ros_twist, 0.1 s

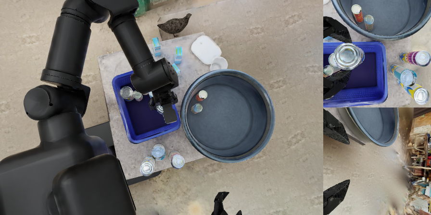R 482 -348 205, 78 19 -59, 25 -97 1, 95. L 289 185 237, 0 -17 -99, -100 3 0, 72. Camera 239 81 1113, 4 11 -99, 95 -30 1

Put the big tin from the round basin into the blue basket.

right_twist: {linear: {x: 0.000, y: 0.000, z: 0.000}, angular: {x: 0.00, y: 0.00, z: 0.00}}
right_gripper: {position: 0.095}
left_twist: {linear: {x: -0.103, y: 0.083, z: -0.044}, angular: {x: 0.01, y: 0.00, z: -0.18}}
left_gripper: {position: 0.030}
